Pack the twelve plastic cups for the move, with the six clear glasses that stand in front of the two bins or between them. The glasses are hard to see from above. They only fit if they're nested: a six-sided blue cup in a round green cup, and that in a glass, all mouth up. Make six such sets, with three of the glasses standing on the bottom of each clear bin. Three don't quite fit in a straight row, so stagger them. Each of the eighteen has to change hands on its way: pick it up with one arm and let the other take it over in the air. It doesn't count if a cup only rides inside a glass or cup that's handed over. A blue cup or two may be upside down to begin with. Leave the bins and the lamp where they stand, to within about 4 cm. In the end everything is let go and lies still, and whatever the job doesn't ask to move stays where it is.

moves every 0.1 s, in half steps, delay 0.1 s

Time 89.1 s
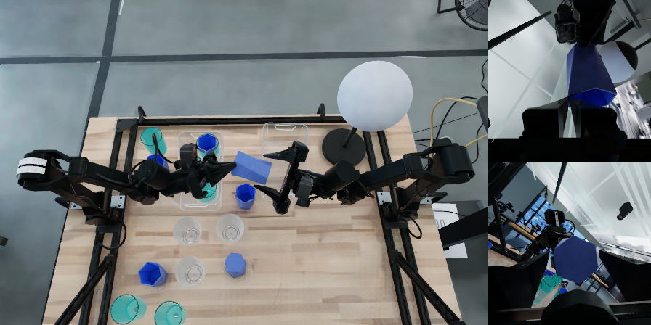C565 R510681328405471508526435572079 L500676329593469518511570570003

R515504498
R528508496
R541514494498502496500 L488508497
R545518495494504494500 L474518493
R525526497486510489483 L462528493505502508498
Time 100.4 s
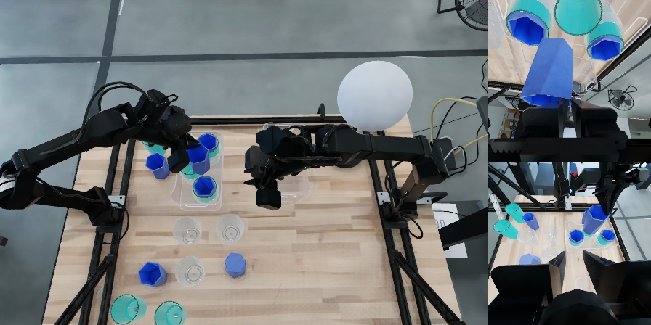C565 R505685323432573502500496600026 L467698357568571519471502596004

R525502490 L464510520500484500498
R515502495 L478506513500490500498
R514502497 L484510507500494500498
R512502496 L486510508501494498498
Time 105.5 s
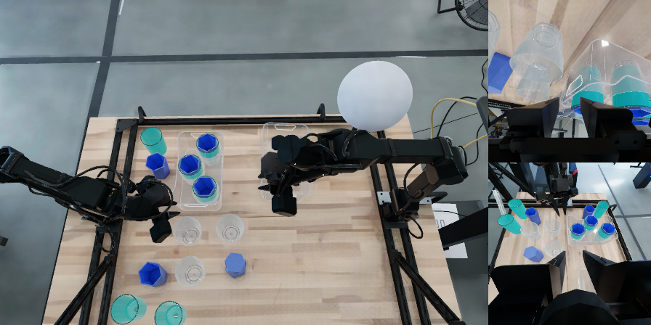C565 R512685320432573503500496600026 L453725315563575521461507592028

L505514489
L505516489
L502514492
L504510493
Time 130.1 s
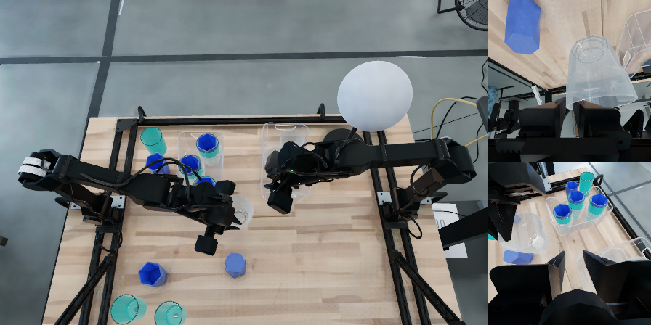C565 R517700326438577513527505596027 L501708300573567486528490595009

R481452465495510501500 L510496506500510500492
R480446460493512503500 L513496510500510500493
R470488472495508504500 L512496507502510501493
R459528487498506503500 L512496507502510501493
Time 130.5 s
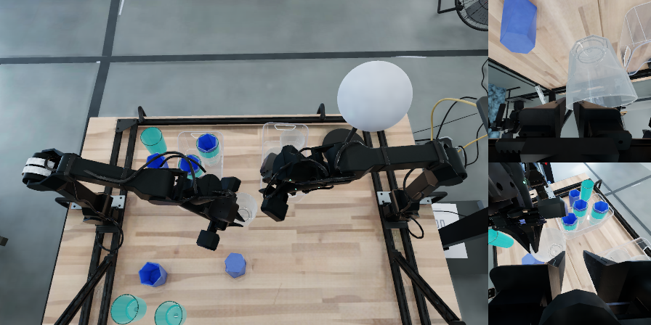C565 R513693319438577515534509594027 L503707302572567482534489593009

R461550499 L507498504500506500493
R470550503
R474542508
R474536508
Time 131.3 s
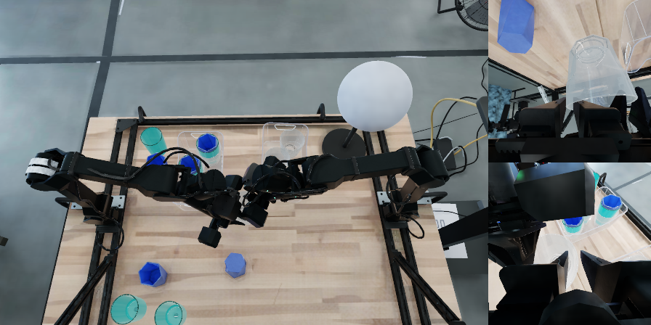C565 R503706320438577516535509593007 L504706302571567480537489592009

R500500500500500500493
R500500500500500500494
R499498502500500500494
R500498500500500500494
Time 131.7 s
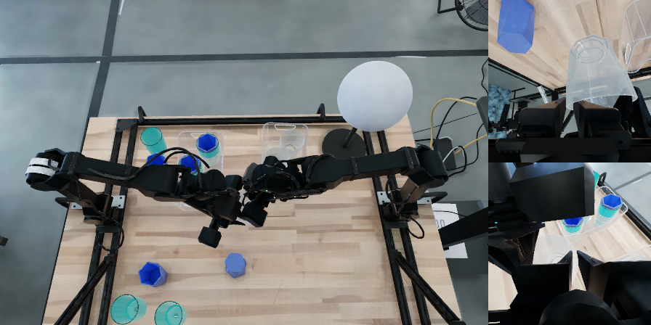C565 R504707321438577516535509593006 L504706302571567480537489592009

L498496499500500500519
L495494501500500500519
L477474507500500500515
L459460513
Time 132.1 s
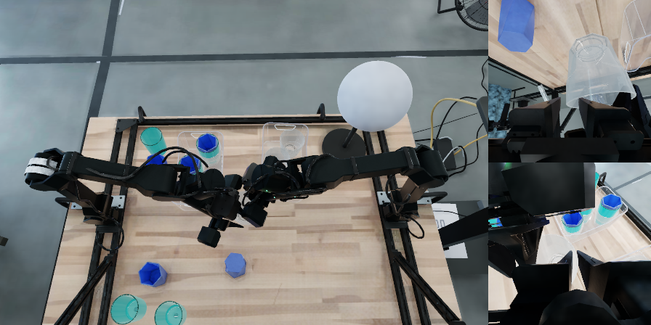C565 R504707321438577516535509593006 L502704303571567480536489593026

R513502513 L447476491500502504500
R528502524500498500494 L443498463497504505500
R532502529 L445510455497504505500
R536502529 L450516455497502505500
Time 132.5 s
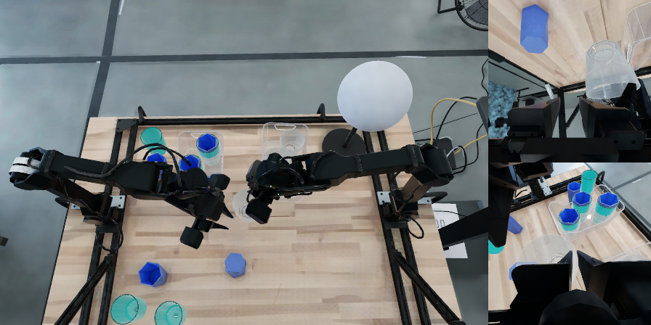C565 R508707324438577515534509594006 L492701298569568477539492592026

R540504534500498500494 L453520450497504505500
R542502535500496500494 L455526447499504506500
R544502536 L455524447497504505500
R545504537500496500494 L455526447497504505500
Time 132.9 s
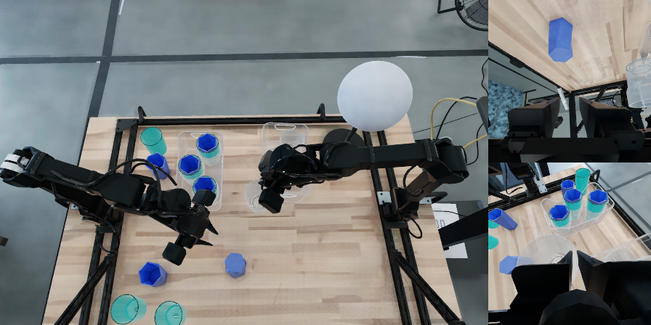C565 R516707331438577514533509594006 L482705288567570474542494591026

R544504536 L455526447497504505500
R543504538501496498494 L457526448499502506500
R544504536 L457524448497502505500
R544504536 L457526448497502505500
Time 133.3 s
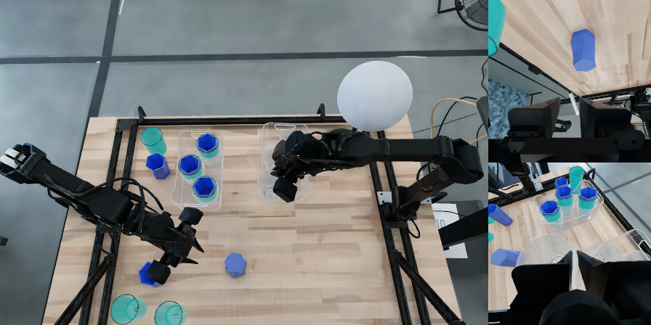C565 R525707339437577513531509595006 L473709277563572471544497590026

R544504536500496500494 L457528448497504505500
R544506536 L458528446497504505500
R543508533 L458528446499504506500
R540516531500496500494 L458530449499502506500
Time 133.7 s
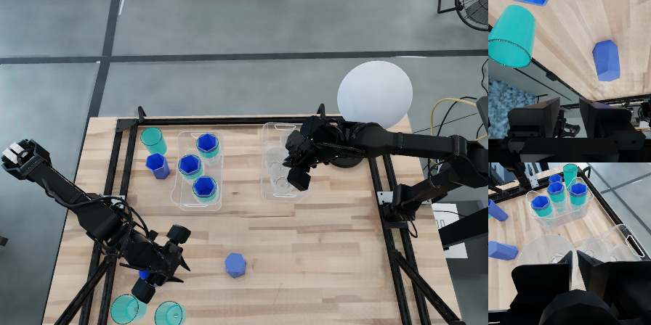C565 R533708346437577512529509595006 L465714266560573468547500588026

R533520527 L465530453498502503500
R528522524 L470528461498502503500
R522518518 L477522469
R514512508 L485514482501502503500
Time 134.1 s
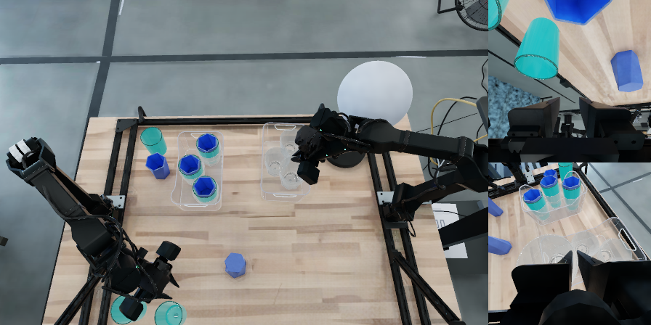C565 R539712351437577511528510595006 L458719258558574466548502588026

R507512504 L494516487
R503516502 L496516488
R502516504500498500494 L496518488499500502500
R503514502 L496516491
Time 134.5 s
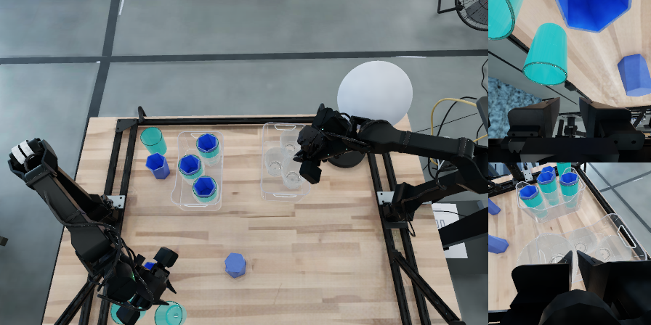C565 R540715352437577511528510596006 L457722255558574466548503587026

R502512501 L497514493
R502510501 L497512493
R501508503 L499510495
R502508501 L497510493
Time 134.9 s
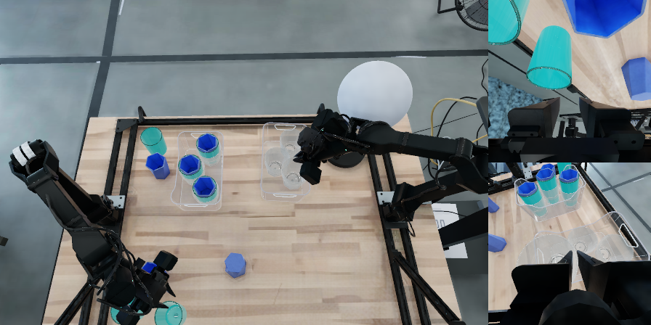C565 R541717352437577510527510596006 L457724254558574465548503587026

R502508501 L498510496501502503500
R502508501 L498510496
R500504500 L498506499
L499504502
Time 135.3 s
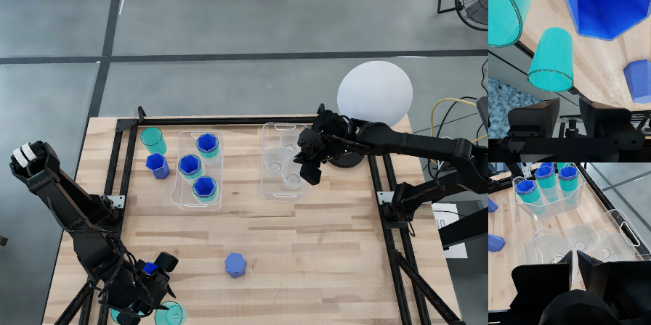C565 R541718352437577510527510596006 L456725253556575465549504587026

L501504503
hold
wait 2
R500518500 L504512498
R502536501 L507520497
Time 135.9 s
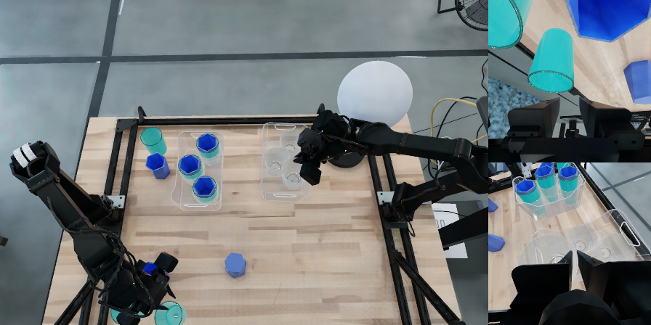C565 R541719352436577510527510596006 L457726253556575465549504587026

R502556501 L509530494
R501564503 L510534492
R499570502 L510532495
R498570499 L510528495
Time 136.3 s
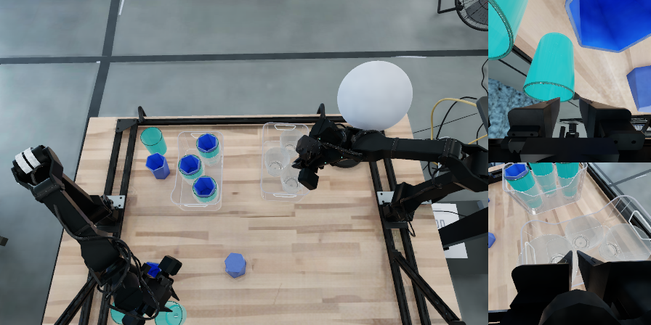C565 R541731352437577510527510596006 L458732252556575465549504587026

R500550500 L508520495501500498492
R500530500 L504514498501500498492
R499512502500500500516 L501506498500500500477
R500504500500500500516 L502500501500500500481
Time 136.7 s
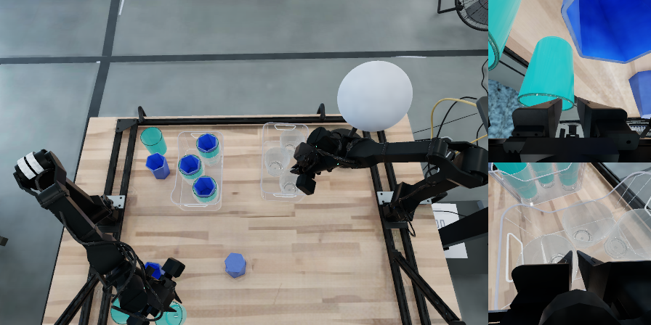C565 R541738352436576510527510596008 L459735251557575465549503587008

R501502498500500500512 L500500500500500500493
R503502499
hold
hold
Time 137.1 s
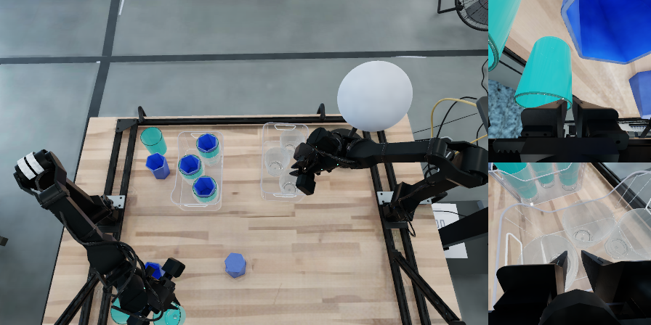C565 R541738352436576510527510596021 L459735251557575465549503587006

hold
R508476498 L500484500
R514452497 L500466500
R491426476502486501500 L502440504498498499496
R464414455505472503500 L502424508500496500496
R446420446506466506505 L508418526500490500496
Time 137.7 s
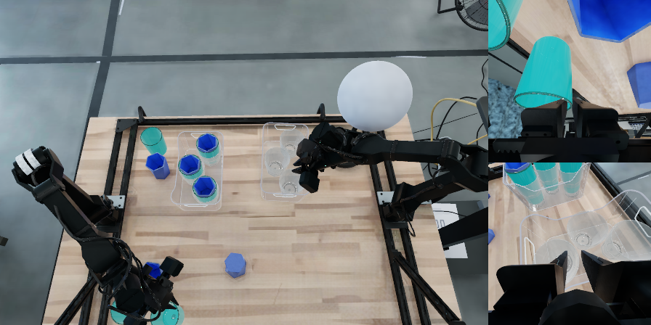C565 R539726348435576505518509598021 L460725252557575466548503588006

R444436450506466506505 L514420542500484500496
R447450452504468505505 L520436552498478499496
R450454455504470505500 L519450554500476500496
R471472475503484502500 L511474535500486500496
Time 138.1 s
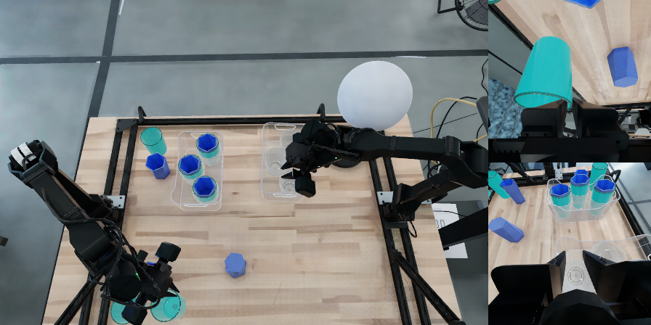C565 R528714339432573493496506600027 L463712261561575474536503593006

R491492492 L504490512
hold
hold
hold
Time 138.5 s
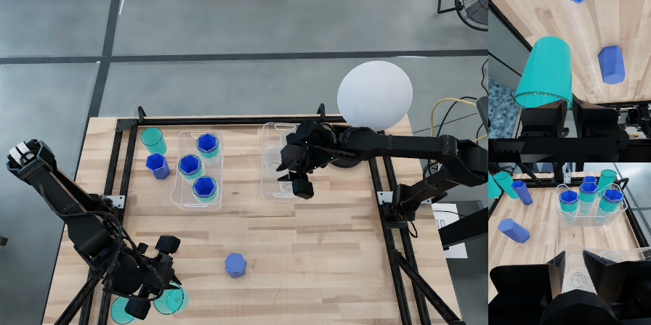C565 R527713337433573492493505600027 L463711263562575475534503594006

hold
R483480485501490503500 L510496530500488500496
R467460470502480504500 L520492556499476502496
R465456469502478504500 L520492559499474502496
R467460470503478502500 L520490559500474500496
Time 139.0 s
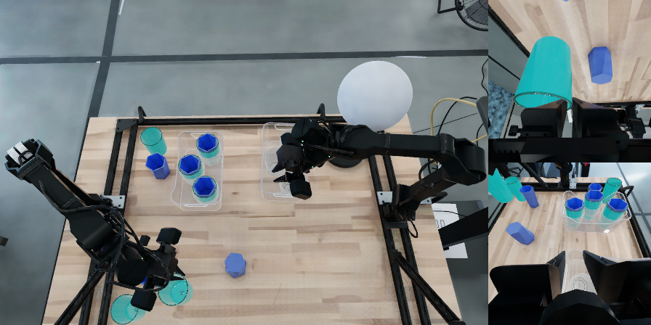C565 R522708333432572486483504599027 L466710271564575483522504598006

R465456469505478503500 L524490564500474500496
R468460469504480505500 L522492560500476500496
R468460471502480504500 L520492559500476500496
R465458469503478502500 L522490565500472500496
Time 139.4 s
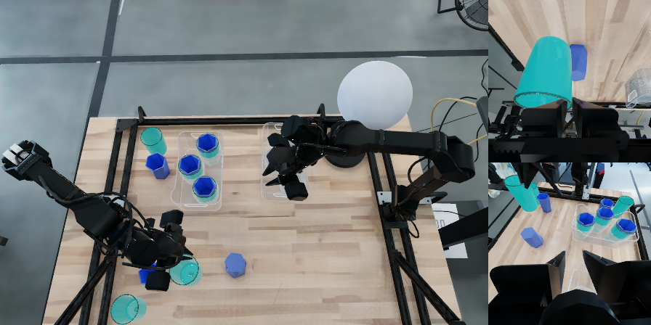C565 R515700328433571478470502595027 L470708282566575494506503600006

R469462474503482502500 L520490559500474500496
R470468472502482504500 L520492559500476500496
R469472474502482504500 L522492565499474502496
R472472476502486504500 L520492559499474502496
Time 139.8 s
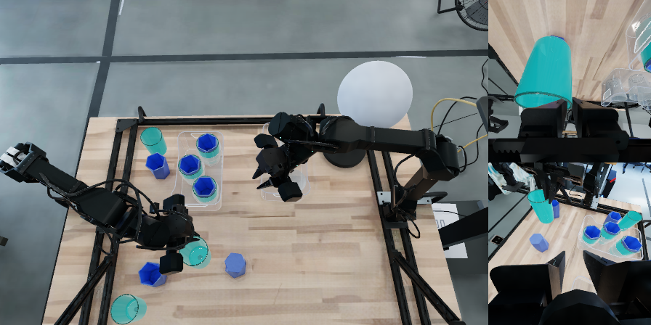C565 R508693322435570470458499591027 L474706295566575506487503599006

R474478477503486502500 L520492559500476500496
R472480476503486502500 L522490565500474500496
R476484478502488501500 L520492559500476500496
R474492477502488501500 L520492559500474500496
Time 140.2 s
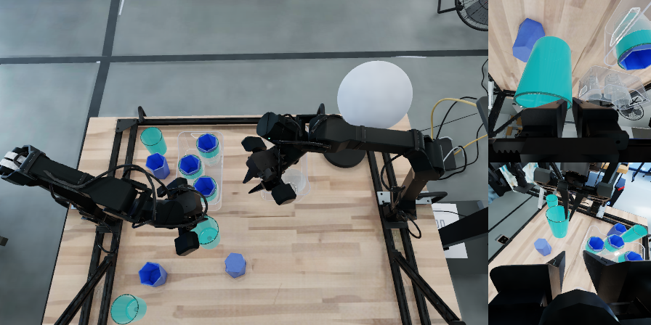C565 R503690318437570465449497586027 L478705307563575517469504595006

R470498477502488501500 L522492565500472500496
R473502479502490501500 L519492561500476500496
R475516480501492503500 L519492561499476502496
R470528480501494503500 L522490565499474502496
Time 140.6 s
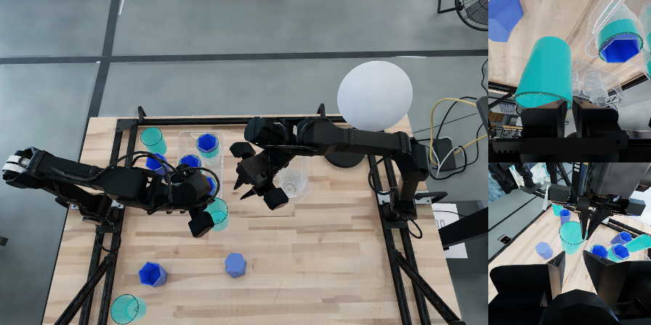C565 R498691314439569462444496583027 L482703319559576528454504589006

R474530484 L518490558500476500496
R481526486 L510496530500486500496
R485526491 L503500507
R480528488
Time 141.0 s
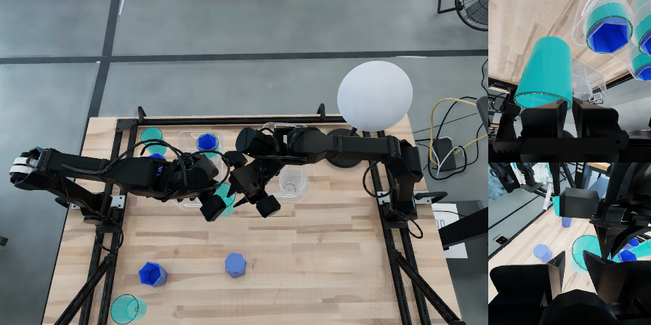C565 R493697311439569461442495581027 L484702326555576534444504583006

R476528485
R481520489500500500490
R490512494500500500490
R495502497500500500476
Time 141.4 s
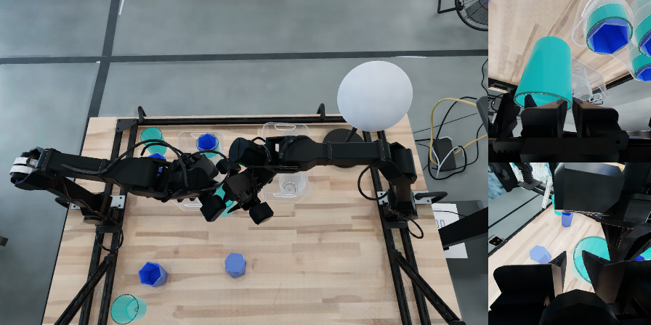C565 R490701308440569461442496581018 L484702326555576534444504583006

R498500499502500501482
R500498500502500501493
R500500500500500500495
R500500500500500500495
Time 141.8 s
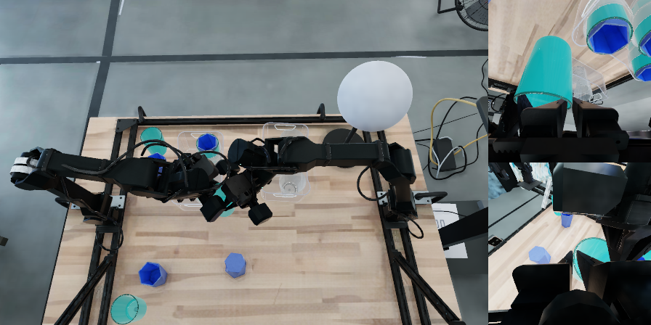C565 R490701308439569461442495581006 L484702326555576534444504583006

R501500503500500500495
L498496499500500500522
L497494498500500500522
L482474487500502500517
L469456481
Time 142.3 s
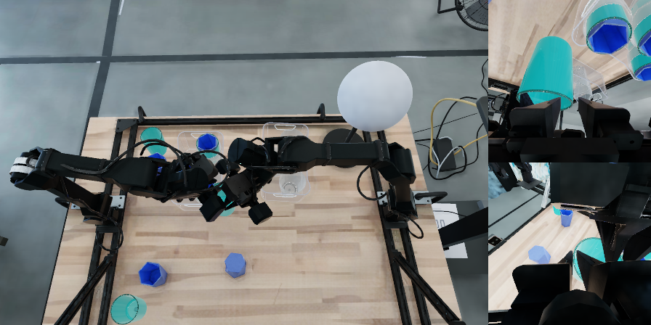C565 R490702309440570461442495581006 L483700325555576534444503583026

R507500511500508500495 L454464498500498500500
R514500523500516500495 L445484521500494500500
R524502541498526499495 L442504537502492501500
R531502554500532500495 L444514546502492501500
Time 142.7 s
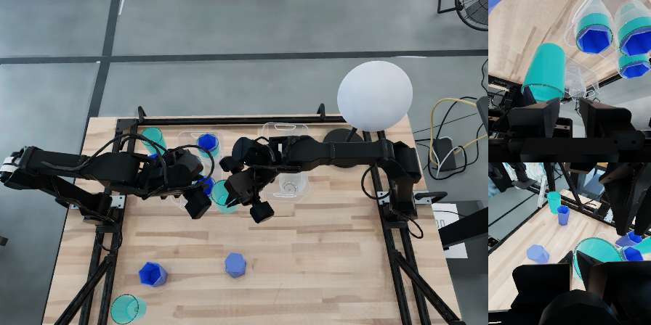C565 R493702313436570467450495586006 L473696328554576536441504581026

R525502543500526500495 L459514536
R525500543499528502495 L459514536500496500500
R531500549497532501495 L454518540501494498500
R528500543498526499495 L461516537501494498500
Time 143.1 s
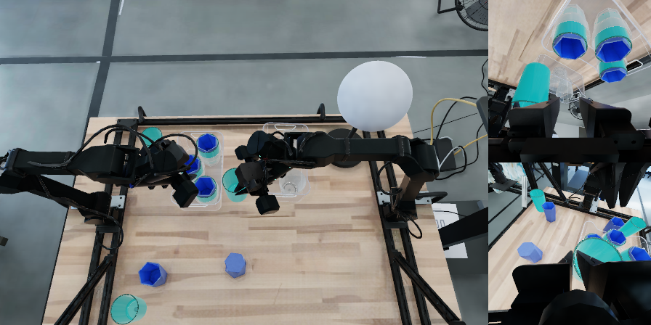C565 R498702322431569481469496595006 L463699336552576539437503578026

R527502544500526500495 L460518534500496500500
R529500548500530500495 L453518542500494500500
R526502542500526500495 L461516537
R527502544500528500495 L461518537502494501500
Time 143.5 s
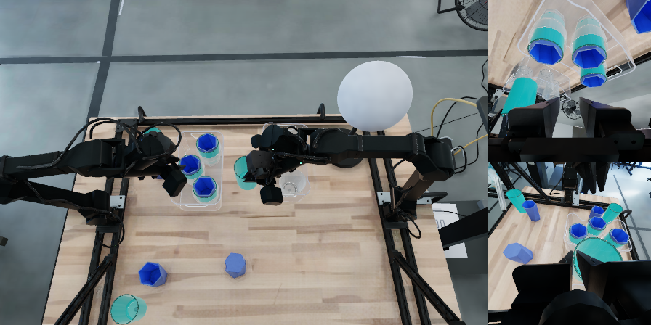C565 R504702332429570495489496599006 L455702344551576541434503575026

R532502548500530500495 L456520541502494501500
R527500544498528499495 L461516537
R527500544500528500495 L462516535500496500500
R531498549499530502495 L456518541500494500500
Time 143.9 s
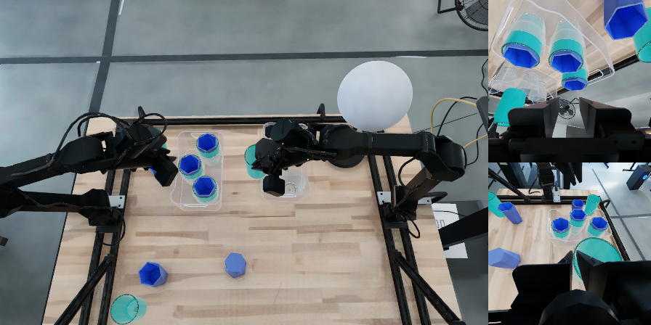C565 R509702340429570508506495600006 L447705351550575543431503573026

R528500543500526500495 L459518536500494500500
R529502545500528500495 L460516534500496500500
R531500549500532500495 L455518543500496500500
R527500544499526502495 L461518537500494500500
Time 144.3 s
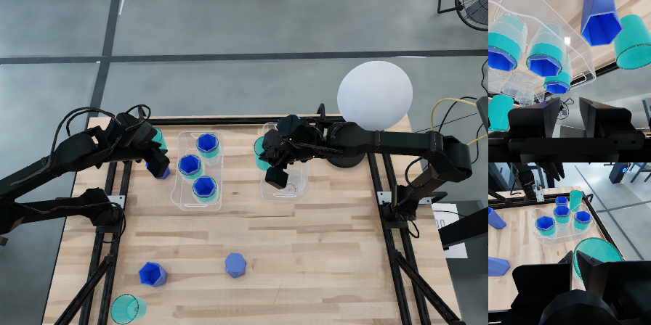C565 R515702350432570523527495596006 L438709360547576546428504569026

R527500544499526502495 L462518535502496501500
R532502548498530499495 L453520542502494501500
R527502540498526499495 L461518537
R530502544500528500495 L462520535500496500500
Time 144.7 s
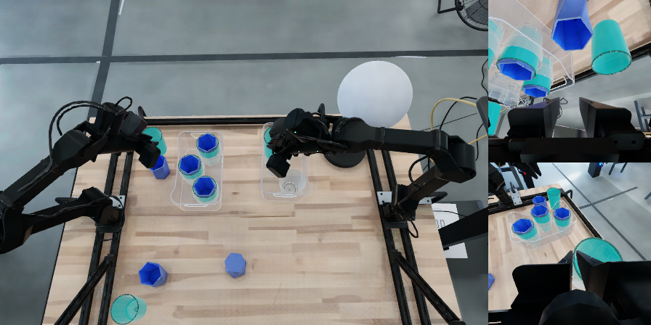C565 R521702359438570536546495589006 L430712367546575548426503567026

R534502549500532500495 L458522542501494498500
R528502543500528500495 L461520537
R530508544500528500495 L464520536500496500500
R530510544500526500495 L462524540500494500500
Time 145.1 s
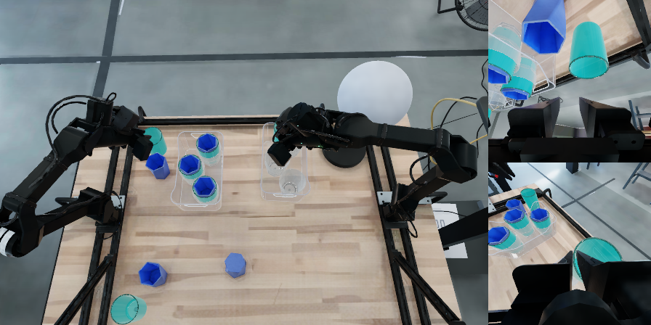C565 R527703367446570546561495579006 L423716375544575549423504564026

R528510543500526500495 L463524538
R520512533499520502495 L474522531502498501500
R516518524500514500495 L483522525500498500500
R513518517500512500495 L486522519
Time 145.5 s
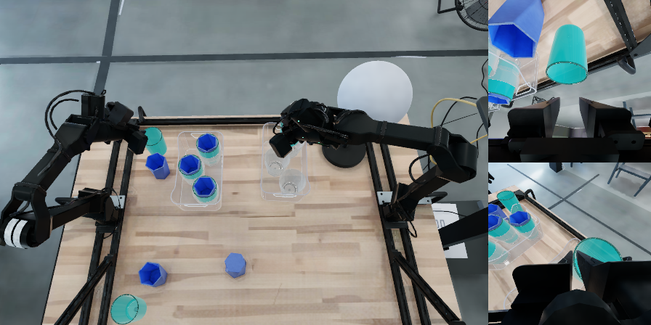C565 R532705374453570554572495569006 L417721381543574551421503561026

R510514515500510500495 L488518516500498500500
R507510511500508500495 L492514514
R505508510 L494510510
R505508508500504500495 L493508508
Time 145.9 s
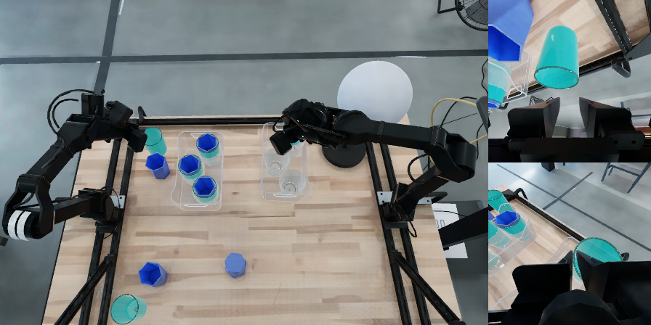C565 R533707377456570557576495565006 L415723384542574552420504560026

R504508505500504500495 L496508507
R503506507 L496506507500498500500
R503506507500504500495 L497506505
R503508507 L497508505
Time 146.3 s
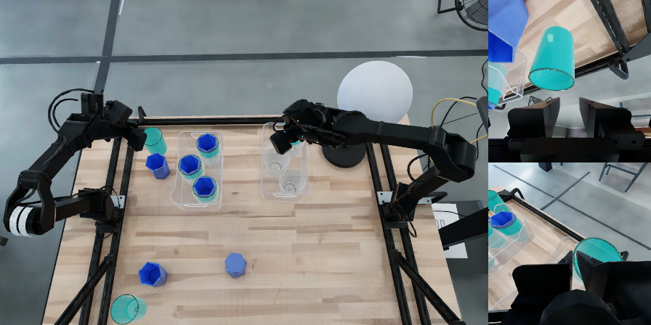C565 R534709378458570558577495563006 L414725385542574552420503560026

R502504504 L497508505
hold
hold
hold
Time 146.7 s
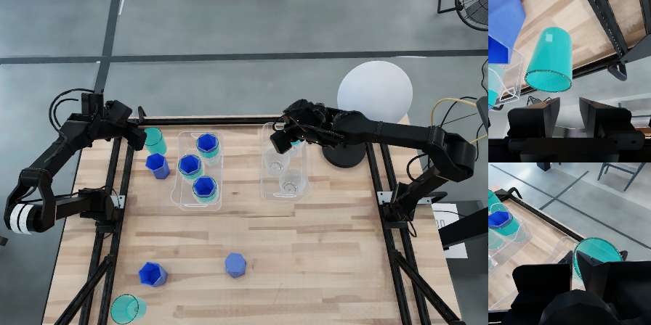C565 R534709378458570558578495562006 L413725386542574552419504559026

hold
R502516501500502500495 L503510502
R503534499 L506518506
R501554498 L508528507
R498562499 L507532511
R500568500 L508532510
